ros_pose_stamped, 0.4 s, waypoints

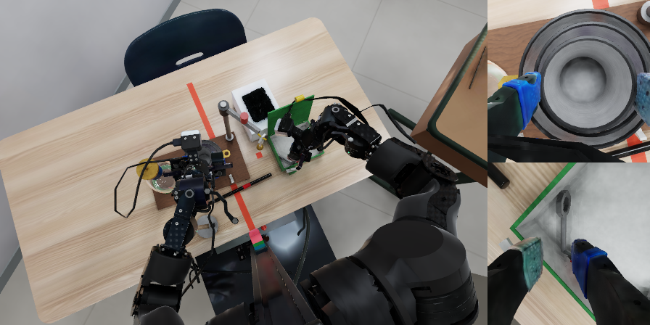R 242 -200 61, -3 37 -93, 67 -68 -29, 18. L 324 48 129, 54 -15 -83, -27 -96 0, 62. Camera 144 1 770, 18 -8 -98, -41 -91 0
right_pose: {position: {x: 0.2421, y: -0.1999, z: 0.0613}, orientation: {x: -0.915, y: -0.358, z: -0.055, w: 0.179}}
right_gripper: {position: 0.0181}
left_pose: {position: {x: 0.3243, y: 0.0477, z: 0.1289}, orientation: {x: 0.946, y: -0.132, z: 0.292, w: 0.040}}
left_gripper: {position: 0.0617}

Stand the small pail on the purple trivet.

right_pose: {position: {x: 0.2423, y: -0.2002, z: 0.0614}, orientation: {x: -0.914, y: -0.360, z: -0.054, w: 0.179}}
left_pose: {position: {x: 0.3229, y: 0.0461, z: 0.1190}, orientation: {x: 0.946, y: -0.136, z: 0.291, w: 0.040}}
left_gripper: {position: 0.0402}
